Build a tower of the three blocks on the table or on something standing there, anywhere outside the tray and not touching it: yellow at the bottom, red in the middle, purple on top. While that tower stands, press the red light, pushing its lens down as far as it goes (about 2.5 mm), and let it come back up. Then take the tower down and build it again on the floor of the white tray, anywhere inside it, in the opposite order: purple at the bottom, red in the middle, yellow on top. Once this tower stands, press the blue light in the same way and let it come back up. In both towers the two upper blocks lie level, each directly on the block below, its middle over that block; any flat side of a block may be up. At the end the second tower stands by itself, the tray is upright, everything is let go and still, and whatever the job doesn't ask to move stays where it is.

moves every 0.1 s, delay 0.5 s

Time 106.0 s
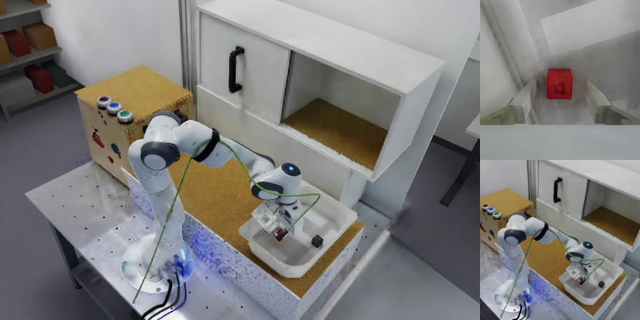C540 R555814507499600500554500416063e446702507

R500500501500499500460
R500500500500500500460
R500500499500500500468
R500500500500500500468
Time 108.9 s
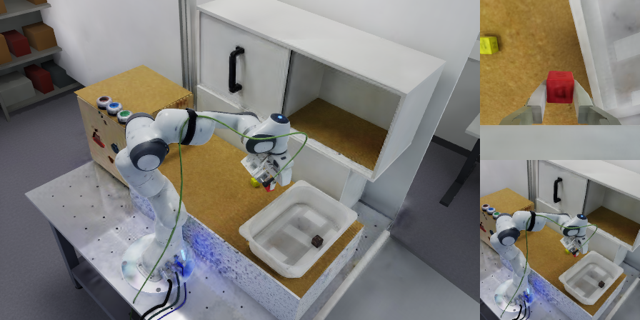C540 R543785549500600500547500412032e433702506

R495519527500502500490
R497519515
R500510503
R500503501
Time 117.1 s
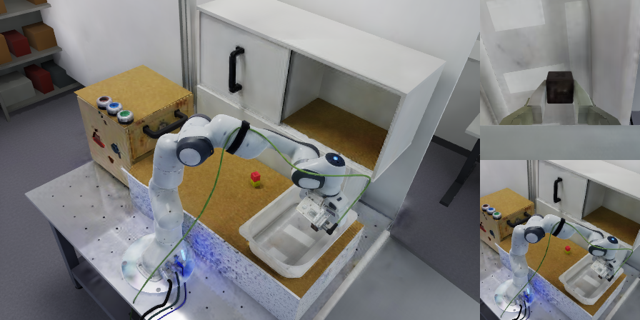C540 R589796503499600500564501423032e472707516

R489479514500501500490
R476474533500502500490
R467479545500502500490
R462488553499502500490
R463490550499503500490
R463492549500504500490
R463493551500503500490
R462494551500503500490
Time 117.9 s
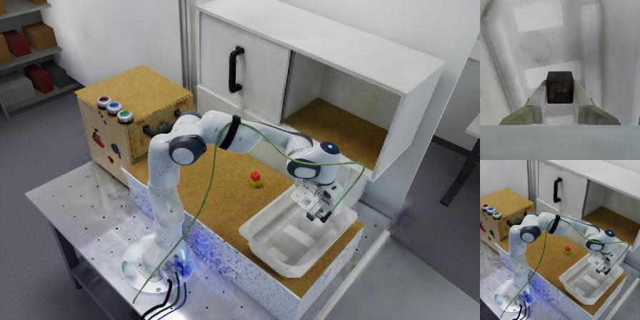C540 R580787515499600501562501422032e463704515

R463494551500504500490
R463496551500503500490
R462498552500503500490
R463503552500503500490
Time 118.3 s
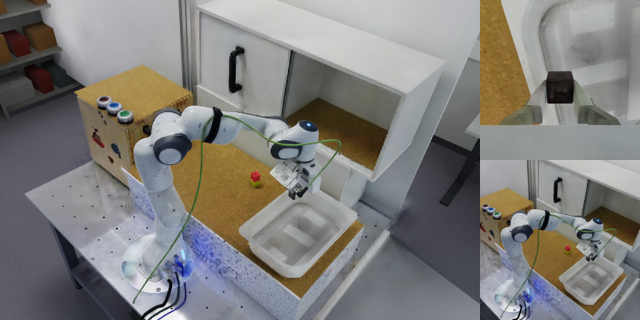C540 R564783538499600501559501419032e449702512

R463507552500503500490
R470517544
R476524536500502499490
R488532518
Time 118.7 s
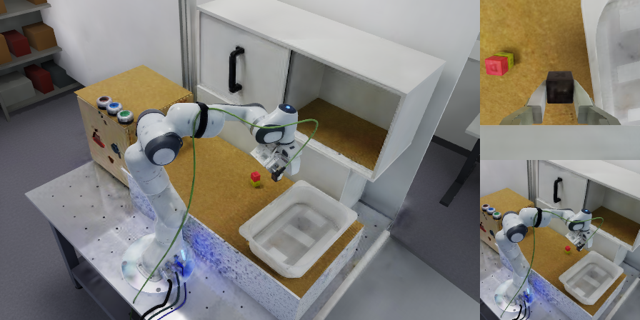C540 R548781560499600500555501416032e441701511

R495536509
R501528502
R502517502
R502504502
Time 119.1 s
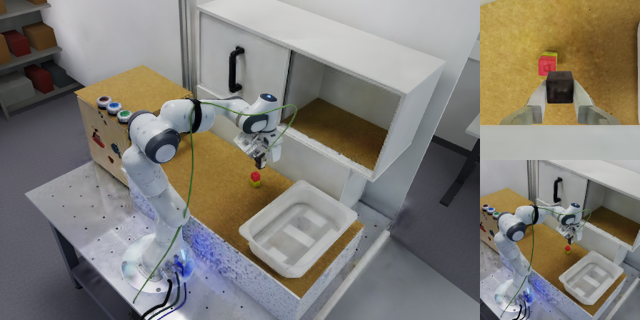C540 R534787579500600500552500415032e438701512

R501501501
hold
hold
hold
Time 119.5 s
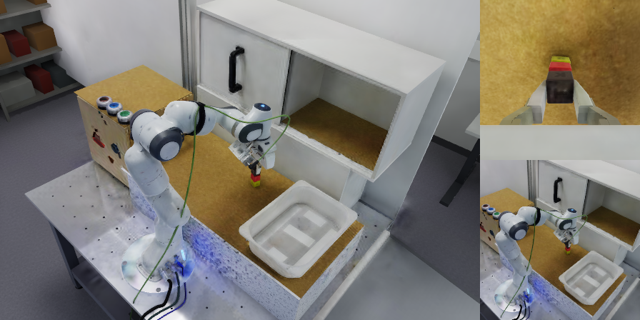C540 R533799581500600500552500415032e440701513

hold
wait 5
R500500500500500500533
R500500500500500500533
R500485500500500500525
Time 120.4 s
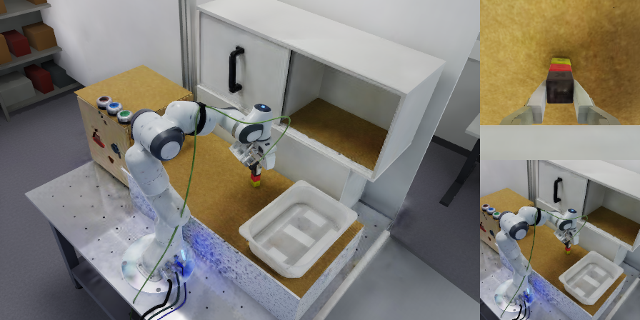C540 R533799581500600500552500414032e440701514

R499469500500500501506
R486452504501498501500
R475447508501497501500
R457458515501496500500
R447469519502496501500
R439483522502496501500
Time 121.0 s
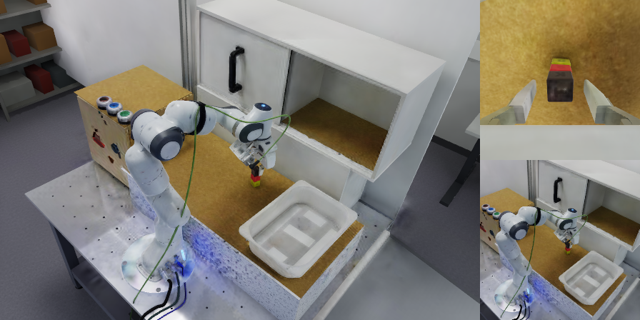C540 R533793582500600500552500414063e438702512

R438487521502495500500
R438489522502495500500
R438488522503495501500
R439488521503494501500
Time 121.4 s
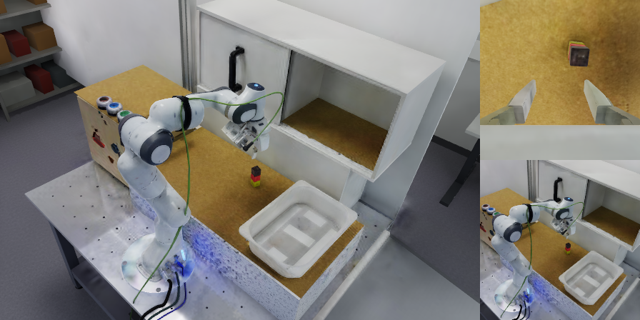C540 R518775588499600503557503418064e430703506

R439488521503494501500
R438488521503494501500
R439487522503493501500
R440487522503493501500
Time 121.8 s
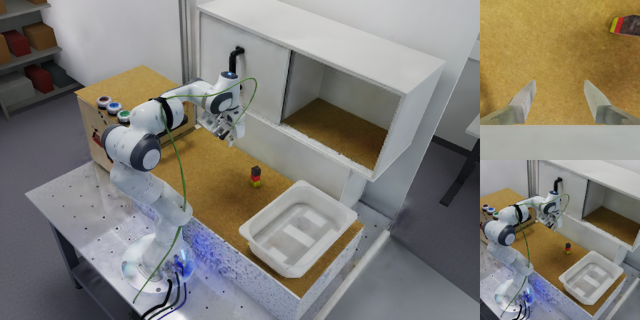C540 R491769598498600506564506423064e421706499

R440488522503494501500
R439488522503494501500
R439487523503493501500
R440487524503493501500
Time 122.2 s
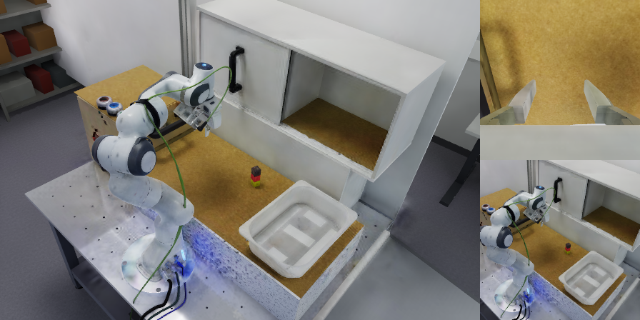C540 R465764608495599511572511431064e418709493

R441487524502494501500
R440487524502494500500
R440487524503494500500
R441487524503494501500
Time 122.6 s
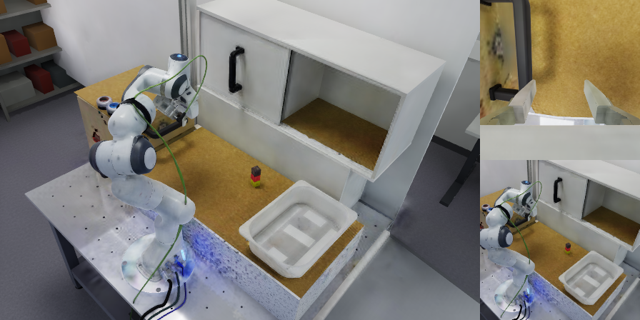C540 R438758618493599515579515440064e418709493

R441488524502494501500
R439487525502495501500
R440487525502495500500
R441487524502495500500
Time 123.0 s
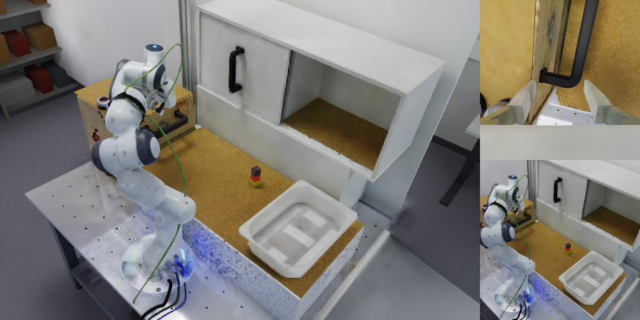C540 R412753628491598518584517449064e420707499

R441488525502496500500
R445490525502497500500
R448492523502497500500
R462497517
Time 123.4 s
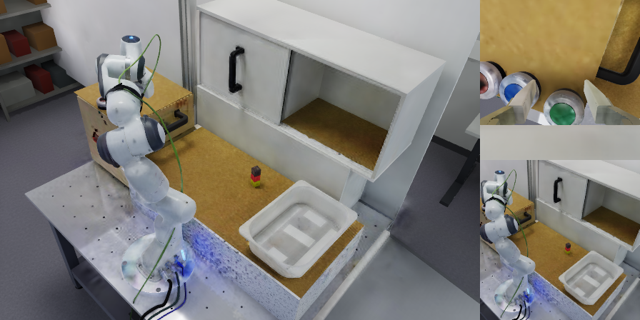C540 R385748638487597520589521458064e423704511

R473502512
R489503504
R496499500
R502499498
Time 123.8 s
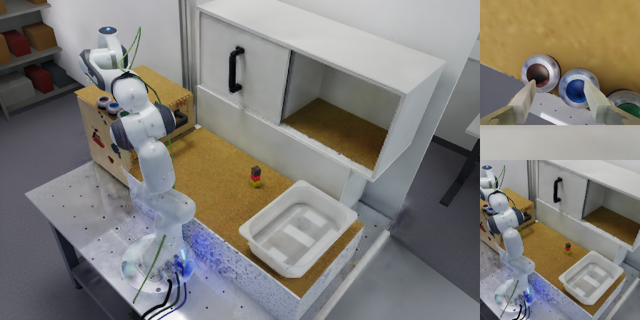C540 R361744648484596522591523465064e430704530

hold
hold
hold
hold
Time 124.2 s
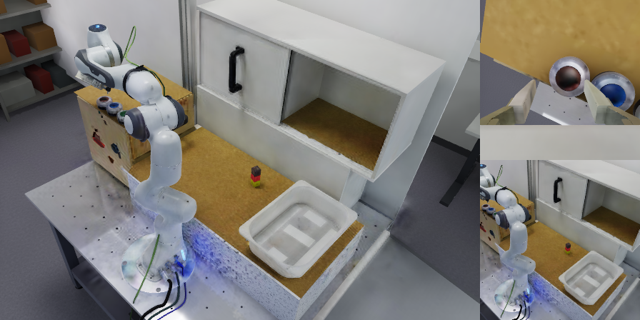C540 R354744651484596522591523465064e435706542

hold
hold
hold
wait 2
R500504500500499500460
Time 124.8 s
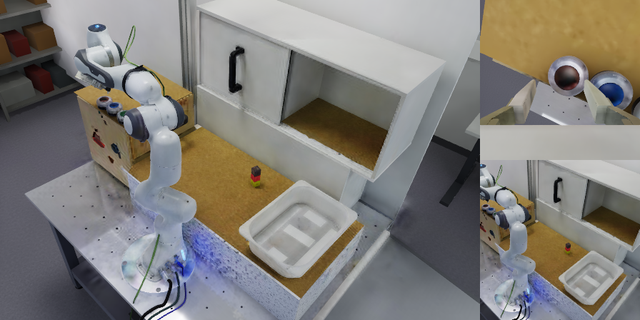C540 R355744651485596523591523465064e435706542

R500508500500499500460
R500514500500500500460
R500516500500500500471
R500516500500500500486
R500515500
R500513500
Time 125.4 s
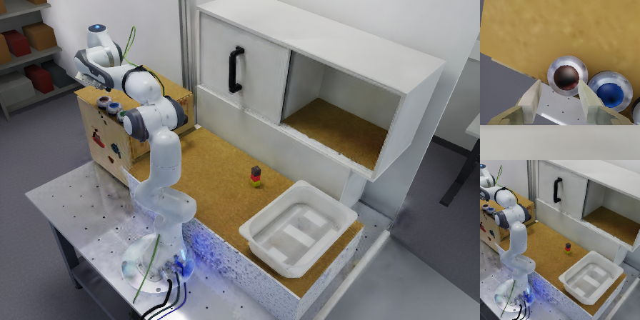C540 R355746651485596522591522466029e435706541

R500511500
R500509500
R499508500
R499505500
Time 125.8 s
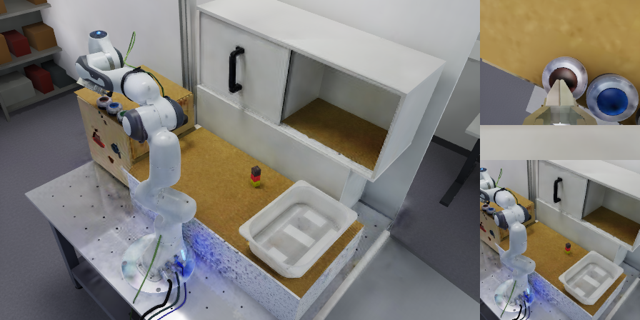C540 R355752651485596522591522465000e434705540

R500505500
R500505500
R499505500
R500505500
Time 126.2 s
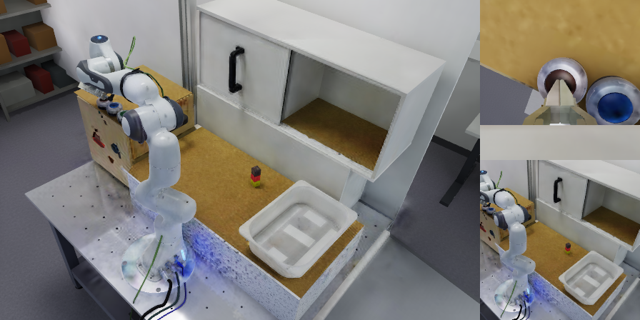C540 R355756651485596522591523465000e434705539

R500505500
R499505500
R499505500
R500505500
R500505500
R499505500
R499505500
R500505500
R501493499500500500540
R502482499500500500540
R518481492499501499540
R532488486498502499531
R550498480499503499517
R557500476499504500505
R562501474498504500500
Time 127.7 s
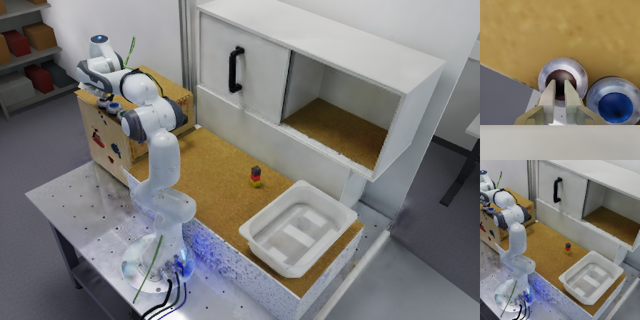C540 R355753651485596523591523465032e432704535

R560504474497504500500
R559506476497505500500
R560505475498505499500
R558506474497505499500
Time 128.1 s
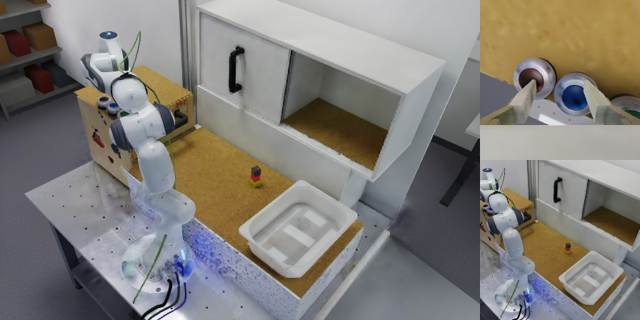C540 R375749644487597522589521460063e426704520

R558507474497506500500
R559508475497506500500
R560508475497506499500
R560510476496507498500
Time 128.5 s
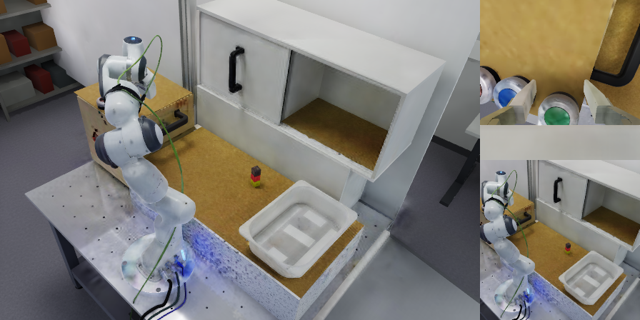C540 R401751634490598519586519452063e419706504

R560511476496507498500
R560512476496506499500
R559512476496506499500
R559514476496507499500
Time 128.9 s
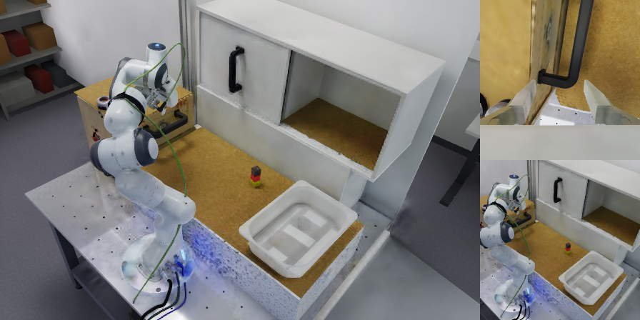C540 R427753623492598516581516443063e417708495

R559515476496507498500
R559516477497506498500
R559516478497506499500
R560518478496506499500
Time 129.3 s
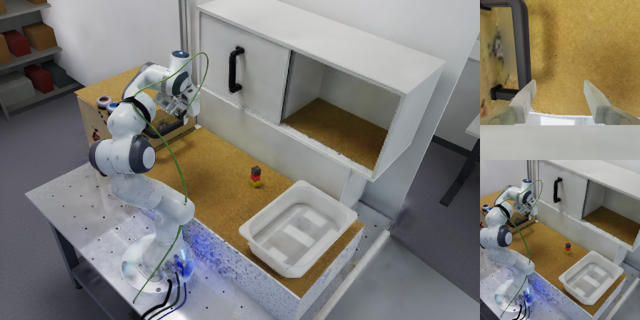C540 R453758613494599512574512434063e416709493

R560519479496506499500
R558519479497505499500
R558519479497505499500
R560520478497505499500
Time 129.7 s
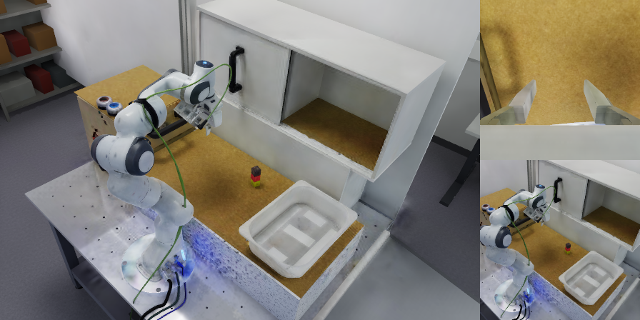C540 R478764602497600508567508426063e418708496

R559520480497504499500
R555520481497503499500
R550519483497503500500
R535517489
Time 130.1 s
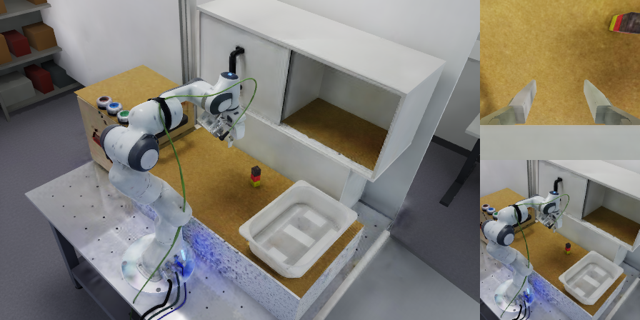C540 R504772592498600505559505420063e423705502

R524514493499501500500
R509507498
R503502499
hold
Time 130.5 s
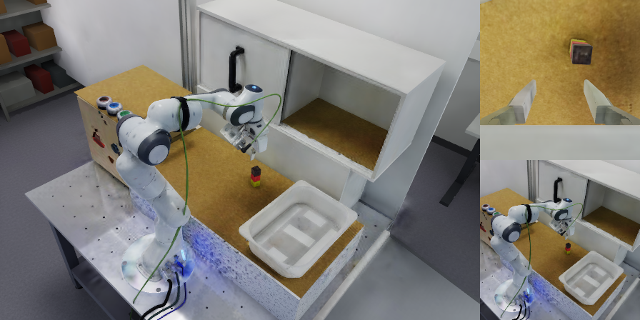C540 R527781583499600501554502416063e432702509

hold
R500511501
R500522500
R500532501499499499500
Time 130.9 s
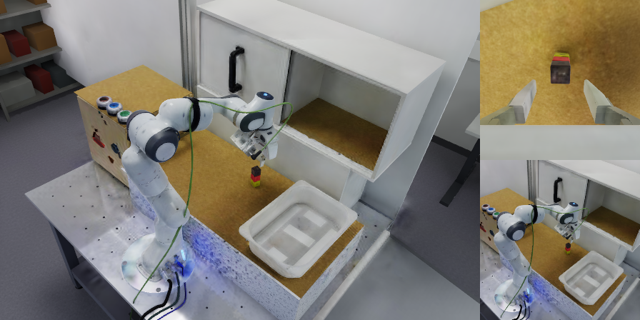C540 R533784581499600501553502415063e437701512

R501532501
R500523501
R501515501
R501506501
R501503501
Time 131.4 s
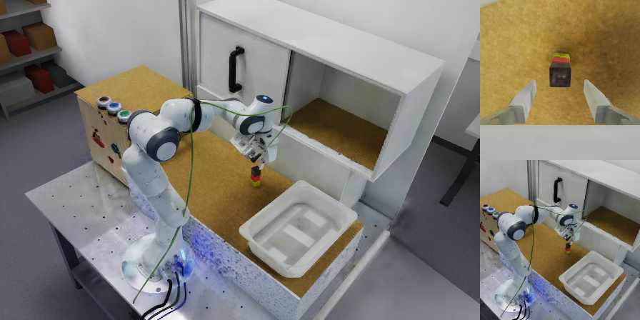C540 R533792581499600501554501416063e438701513

hold
hold
R500501501499500500460
R500501501499500500460
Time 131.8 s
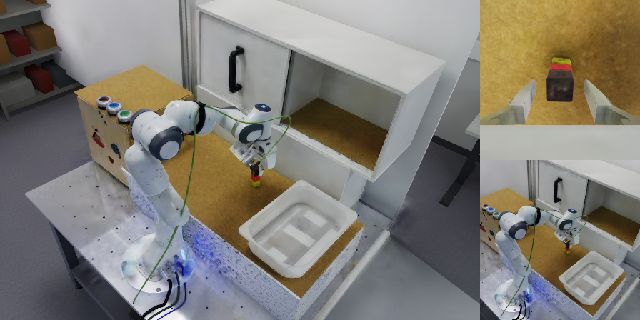C540 R533799581500600501554501416063e440701514

R500500501500500500460
R500500500500500500468
R500500500500500500469
R500500500500500500469
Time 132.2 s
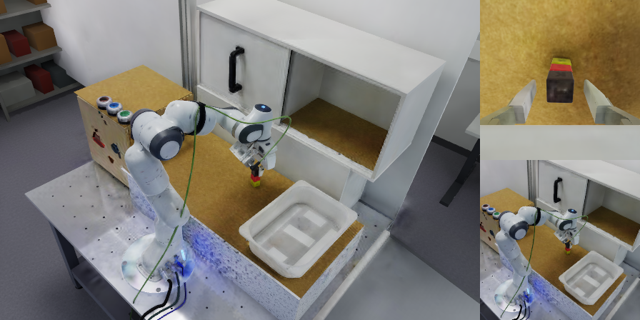C540 R533799581500600500554500416047e440701514

R500490500
R501479500
R502476495
R503482492
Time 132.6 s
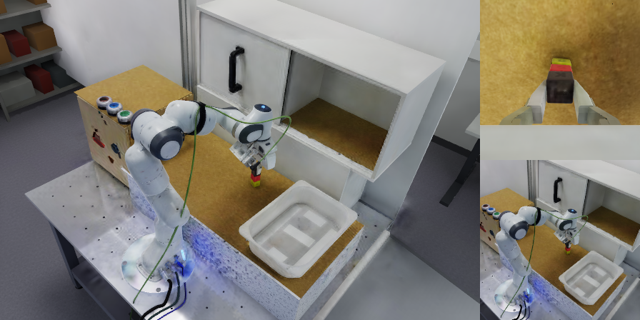C540 R533799581500600500554500416032e440701514

R503494494
R501498499
hold
hold
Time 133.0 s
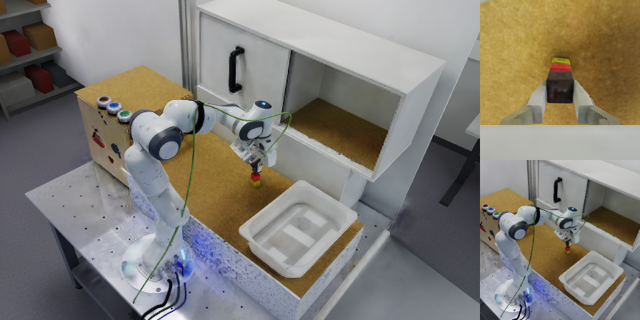C540 R534792581500600501554500416032e439701513

hold
R506494489
R514488478
R526486459
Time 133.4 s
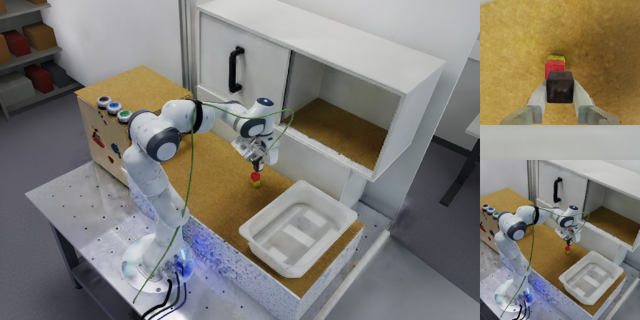C540 R535791579500600501554500416032e438701512

R531489449
R534493445
R535493448
R536495449
R536497447
R535502447
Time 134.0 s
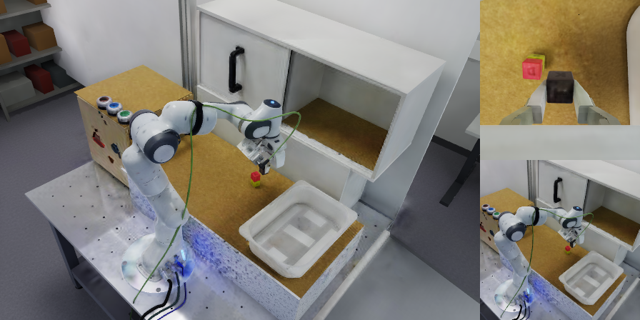C540 R544786564500600500554500416032e439701511

R535506448
R533519452
R531528456
R523542469
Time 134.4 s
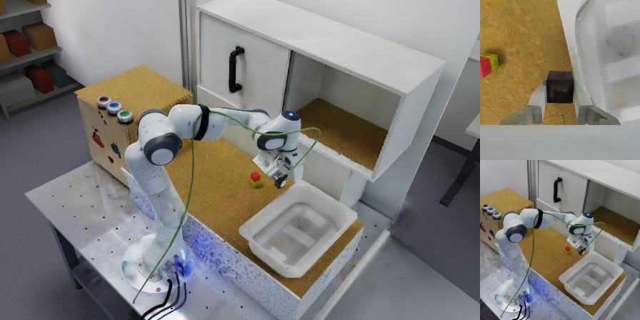C540 R559784541500600500554500416032e445701511

R517549479
R508548492
R503542497
R500525501
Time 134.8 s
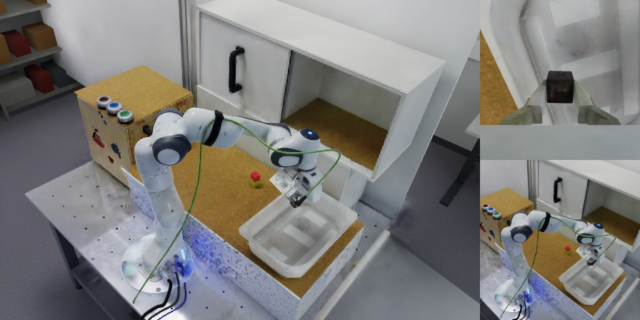C540 R572791519500600500554500416032e455702513

R501516500
R501506500
R501502500
R500500500
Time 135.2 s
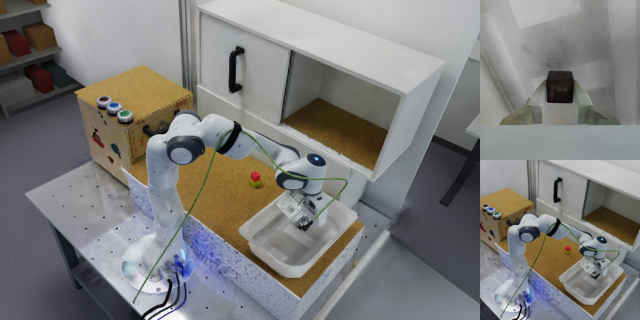C540 R577810514499600500554500416032e465704516

hold
R500500500500500500533
R500500500500500500533
R500486500500500500525
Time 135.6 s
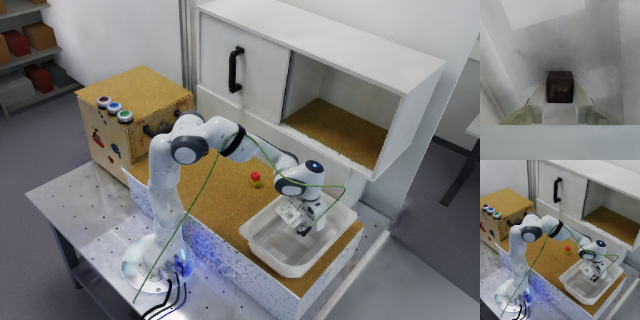C540 R577814514500600500554500416032e467705517

R500472500500500500506
R495453506
R490445511
R482452524
R477461533
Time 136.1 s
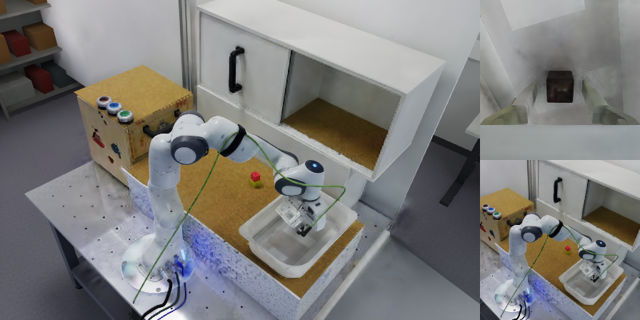C540 R577813514500600500554500416063e465705516

R471478544
R468485548500501500500
R465495550
R465500550500502500500
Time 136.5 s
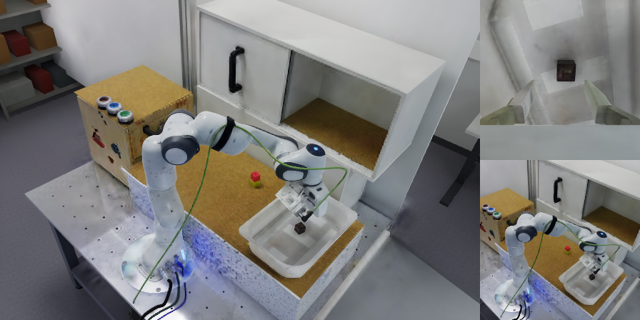C540 R574792519500600500554500416064e457703514

R465506551
R465508551
R466509551
R466509551
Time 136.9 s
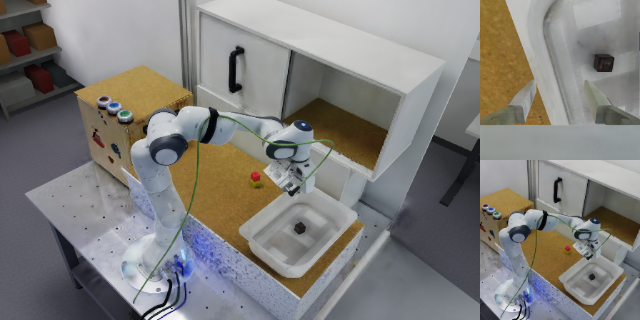C540 R561784539500600500554501416064e447701512

R469509547
R472510542500501500500
R481510529
R487510520
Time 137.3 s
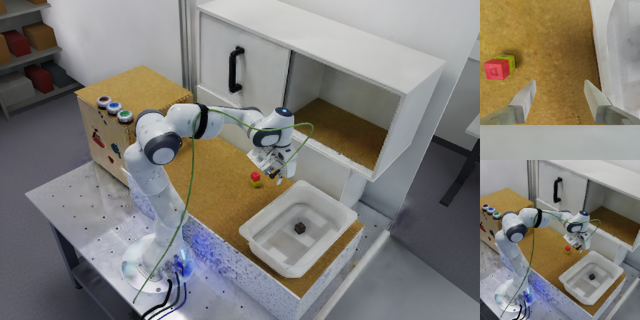C540 R546787562499600500552500415064e440701511

R496507508
R499503502
hold
hold
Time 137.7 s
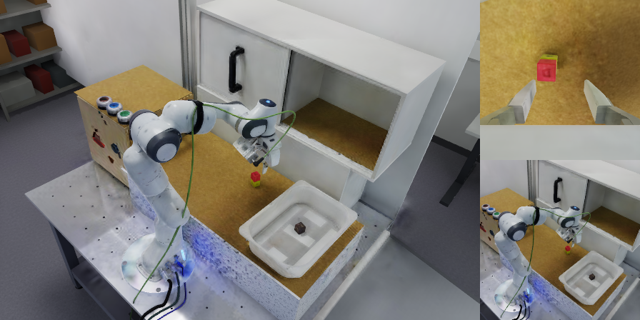C540 R534791579499600500552500415064e439701512

hold
hold
R500511500
R500521500
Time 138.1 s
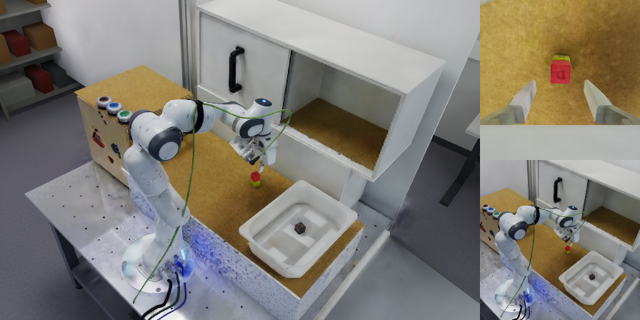C540 R533793581499600500552500414064e440701513

R501531501
R501532501
R501523501
R501515500
R501505500
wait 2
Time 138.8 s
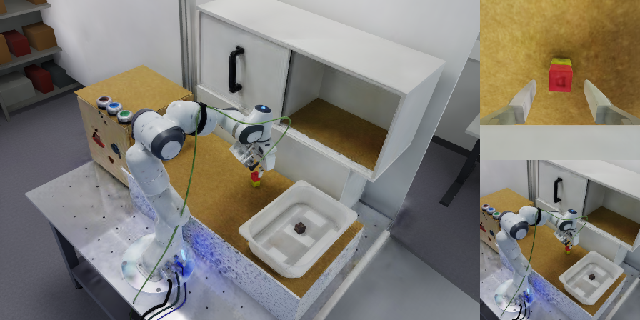C540 R533803581499600500552500414064e441701515

hold
R500500500500501500460
R500500500500501500460
R500500501500500500460
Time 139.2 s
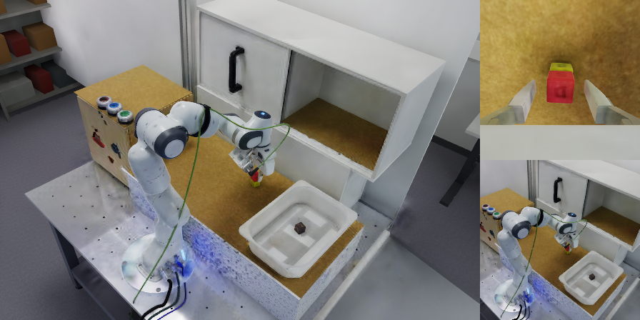C540 R533807581499600500552500414064e443701516

R500500501500500500468
R500500500500500500468
R500500500500500500468
R500490500
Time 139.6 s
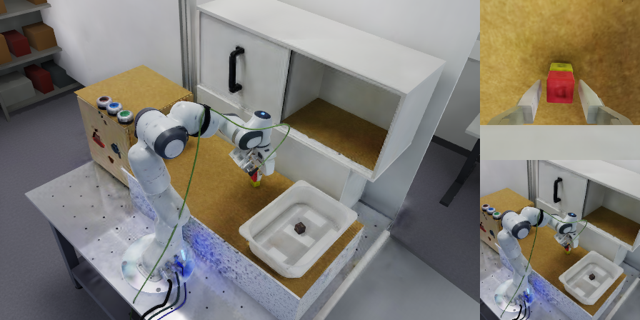C540 R533807581499600500551500414033e443701516

R500481500
R502471495
R503469491
R506477489
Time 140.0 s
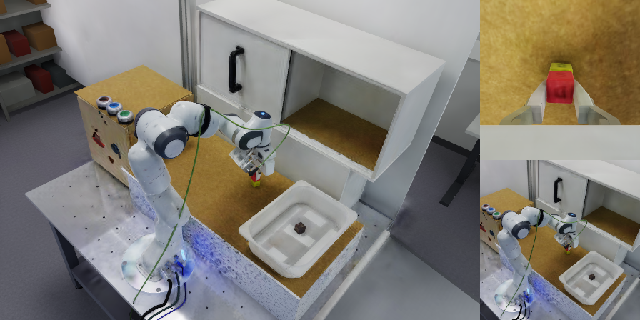C540 R533807581499600500551500414032e443701516

R505485490
R502495495
R500498498
hold
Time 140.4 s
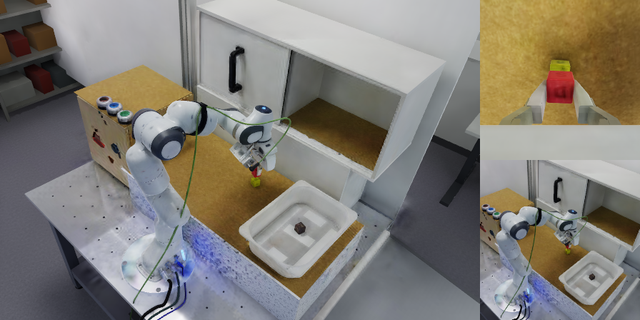C540 R534797580500600500551501414032e441701514

hold
hold
R503490493
R508480487
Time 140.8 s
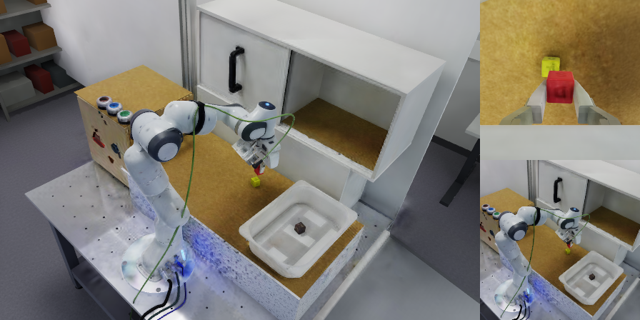C540 R536793578499600500551501414032e439701513

R520477469
R528482457
R533490449
R533492451
R533495452
R535497451
